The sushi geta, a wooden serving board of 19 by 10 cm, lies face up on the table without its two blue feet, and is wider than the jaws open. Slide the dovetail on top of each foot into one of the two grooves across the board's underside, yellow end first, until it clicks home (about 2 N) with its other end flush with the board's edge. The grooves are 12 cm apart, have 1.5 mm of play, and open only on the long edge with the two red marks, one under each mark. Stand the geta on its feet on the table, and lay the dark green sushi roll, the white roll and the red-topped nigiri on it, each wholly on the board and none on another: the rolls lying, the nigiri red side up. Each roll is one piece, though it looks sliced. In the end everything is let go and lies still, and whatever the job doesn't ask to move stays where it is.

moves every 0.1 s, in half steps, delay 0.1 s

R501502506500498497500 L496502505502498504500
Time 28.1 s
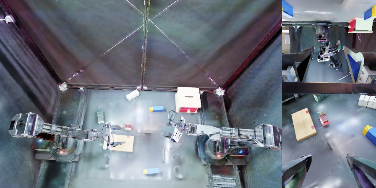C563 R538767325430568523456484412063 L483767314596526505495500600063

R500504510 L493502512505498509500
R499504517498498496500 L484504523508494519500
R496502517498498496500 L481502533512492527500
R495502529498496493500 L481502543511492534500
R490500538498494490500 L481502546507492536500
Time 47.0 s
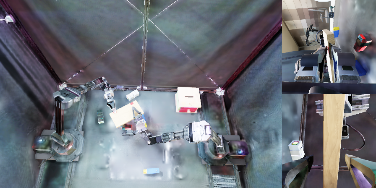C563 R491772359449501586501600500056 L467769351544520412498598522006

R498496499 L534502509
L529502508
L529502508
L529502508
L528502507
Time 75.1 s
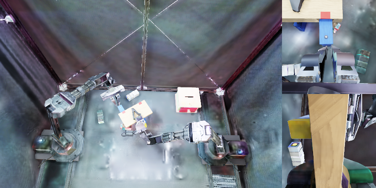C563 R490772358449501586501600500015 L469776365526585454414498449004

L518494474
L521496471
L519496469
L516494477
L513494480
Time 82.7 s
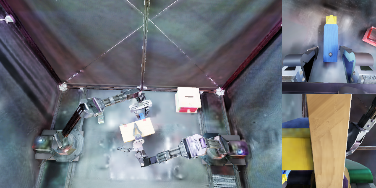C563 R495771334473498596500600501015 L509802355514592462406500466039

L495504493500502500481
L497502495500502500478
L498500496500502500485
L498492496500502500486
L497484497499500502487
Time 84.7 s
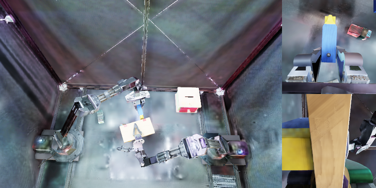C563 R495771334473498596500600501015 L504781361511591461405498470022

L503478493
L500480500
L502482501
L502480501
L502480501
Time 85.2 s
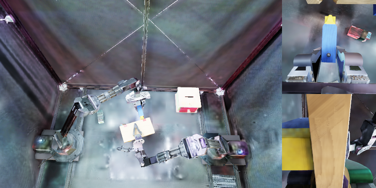C563 R495771334473498596500600501015 L504781360511591461405499470022

L502484501
L500492500
L499496502
hold
hold
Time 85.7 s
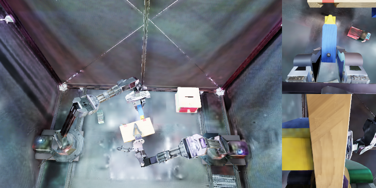C563 R495771334473498596500600501015 L504779360513591461405500469022

hold
L503500497
L503502490500498500490
L504502488
L507500485500498500490
L508500481
L507500482500498500490
L508500481
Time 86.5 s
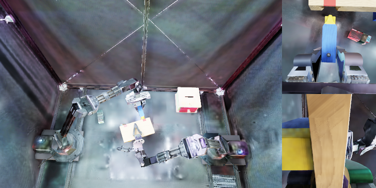C563 R495771334473498596500600501015 L505779358513591462406500467022

L508500481501498498490
L506496487
L505492491
L502492494
L502492494
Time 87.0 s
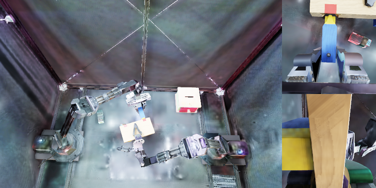C563 R495771334473498596500600501015 L506778356515592463406501465022

L503490493
L503486493
L506486492
L507486495
L507484495
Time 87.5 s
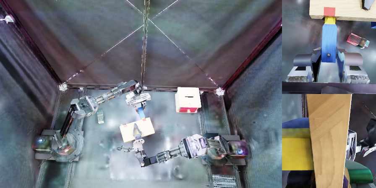C563 R495771334473498596500600501015 L505777355514592462406499465022

L507484495
L507482495
L508482496
L509480495
L500500500500500500490
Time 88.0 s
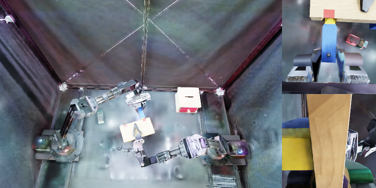C563 R495770334473498596500600502015 L505776355513592462406499465022

L500500500
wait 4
L504498495500504500490
L508496491501506498490
L510498488501508498490
L511498483501510496490
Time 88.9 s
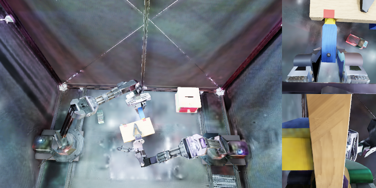C563 R495771333473498596500600502015 L505776355513592462406499465022

L512498482501510496490
L512498479500508497490
L512498479
L512496479498502499490
L510498478
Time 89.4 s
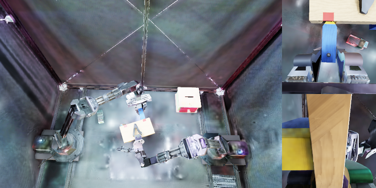C563 R495771333472498596500600502015 L506776353513592462405500468022

L512496476500498500490
L510498475
L509496479499498502490
L510498478
L509498479
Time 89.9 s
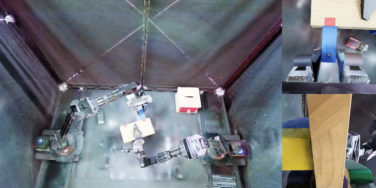C563 R495771333472498596500600502015 L507776351513592463406499465022

L510500478
L511500473500504497490
L509500479
L508498481
L508498481
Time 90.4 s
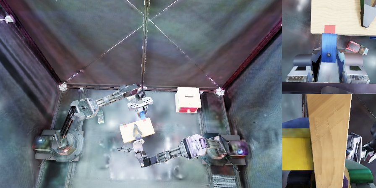C563 R495771333472498596500600502015 L508776348513592462406499466022

L507500482
L508500481
L508498481
L507498482
L504498485500504500519
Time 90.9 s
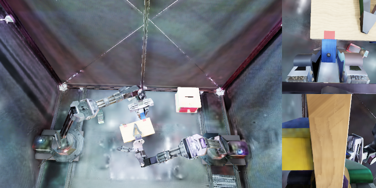C563 R495771333473498596500600502015 L509776345513592462406499466022

L503500490500502500519
L502500494500502500513
L501502498
R498498496 L500504500
L501504498
L503504500
L501504506
L498502512
L497502516
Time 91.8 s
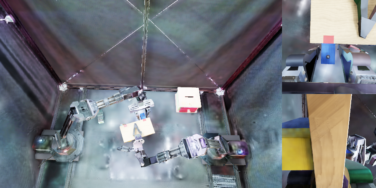C563 R495771334473499596500600501015 L509775344513592462406500467039

L495504519497500500500
L494504521494500498500
L493506525
L493506528494500498500
L493506525493500499500
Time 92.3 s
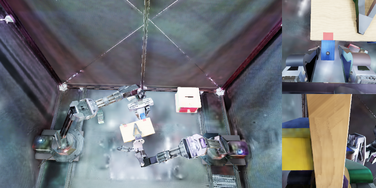C563 R495771334473499596500600501015 L508774346514590460405501468039

L494508521493500499500
L494508521493500499500
L494506523494500498500
L495506522
L493508525494500498500
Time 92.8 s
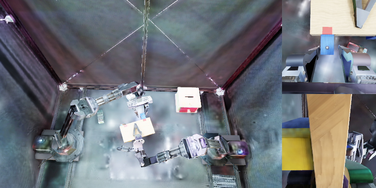C563 R495771334473499596500600501015 L507774349515589456405501469039

L494506523491500498500
L495506522493500499500
L494506523494500498500
L492504522494500498500
L492506522494500498500
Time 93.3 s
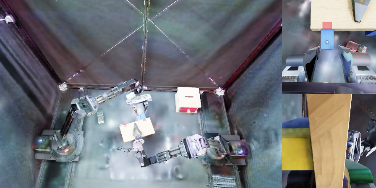C563 R495771334473498596500600501015 L506773351516586452405501470039

L494506523496498499494
L494508523497498500494
L496510517
L497510513499500502484
L500508510500500500484
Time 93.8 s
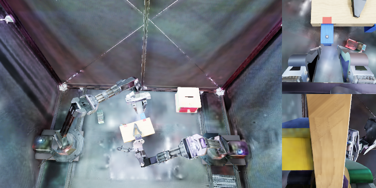C563 R495771334473498596500600501015 L505773354517585451405501469026

L500508503498500499480
L503510497497500500487
L501510496499500502495
L501510493
L503510487
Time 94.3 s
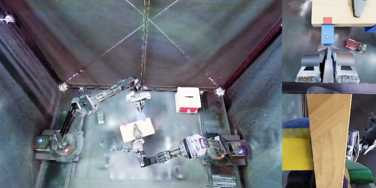C563 R495771333473498596500600501015 L506773353517585451405501469003

L503510484
L503506484
L505502478
L505502478
R501498506 L506500474
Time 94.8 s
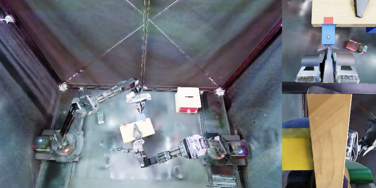C563 R495771333472499596500600501015 L506775352517586451405500469003

R501498506 L506498474
L506498474
L506498474
L507500472
L506498474
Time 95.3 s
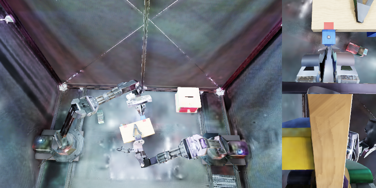C563 R495771333472498596500600502015 L508775349517586451405501469003

L504498475
L503496477
L503496480
L503498480
L504500475
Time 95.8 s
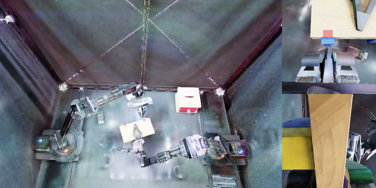C563 R495771333473498596500600502015 L508775346517586451405500469003

L506498474
L507498469
L505498471
L506500474
L504500475
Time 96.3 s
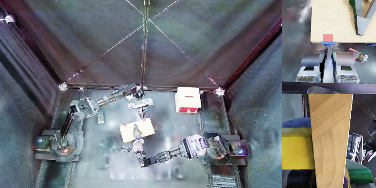C563 R495771333473499596500600501015 L509774343517586451405501469003

L504498475
L504498475
L506500474
L506498467
L500500500500500500500
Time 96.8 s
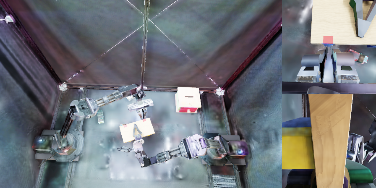C563 R495771333472499596500600501015 L509774343517586452405501467003

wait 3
L499500504
L497500510
R508506499496502499490 L491502524503502500500
R518514499490504497490 L488504534507506498500
R539530493479506494490 L482508545511510496500
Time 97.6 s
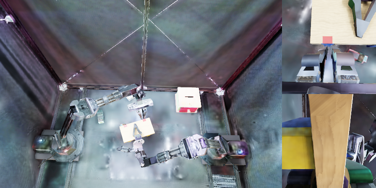C563 R496772334473500596500600500015 L509774344516586452405502470003

R556540488472508493490 L479510552515514494500
R564546484467508494490 L476512552519516495500
R567550480464508494490 L473510550522518495500
R549538478473504496490 L480508535517514495500
R539540480478504495490 L475506534518514494500
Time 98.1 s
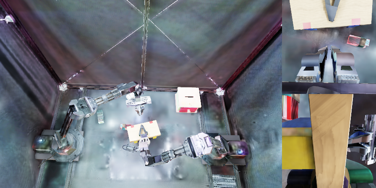C563 R508781333481522596505598479015 L505776352514591461402509484003

R536548480481502495490 L469508539521518493500
R528556484487500497490 L465508544525522492518
R517554485490500500490 L464510548526522493518
R508550486 L462510547526522493539
R508552486 L462510544526524493530
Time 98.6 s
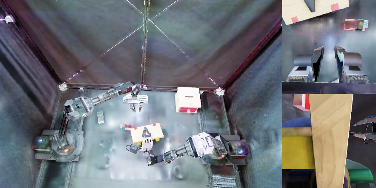C563 R511790332482530594505595470015 L499778358514596474401516505033

R509542489 L462512544526524493527
R507532488 L462514544526524493513
R507524488 L461514546526522493508
R506518489 L462514547526522493500
R506516489500498497514 L461514546526522493500
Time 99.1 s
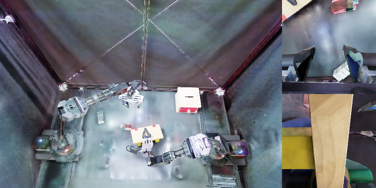C563 R512794332483531594505595470015 L493780365517598490406519528061

R506516489500498497506 L462516544526524493500
R508516486501498496515 L464516545526524493500
R508516483500498497509 L464516545526524493500
R509512479500498497518 L464518545526522493500
R510510478500500497512 L464518545526522493500
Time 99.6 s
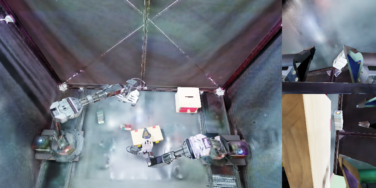C563 R512794331482531593505595470038 L487783373523597505415518550061

R513510472500500497518 L465520544526524493500
R513510464500500497513 L467520545526524493500
R516512448500500497514 L468522546525522494500
R516512438498500499507 L471522546525522494500
R518508423 L472522544525522494500
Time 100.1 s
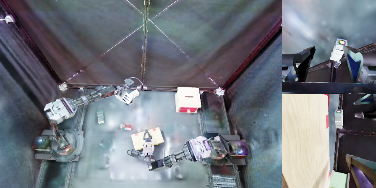C563 R514795325483530594506595471062 L482786381532593517429511569061

R519506413 L476520542523520493500
R515506430 L479516532515512494500
R515504430 L483518527514510496500
R517504424 L483516527514512496500
R518504430 L487516523512510497500
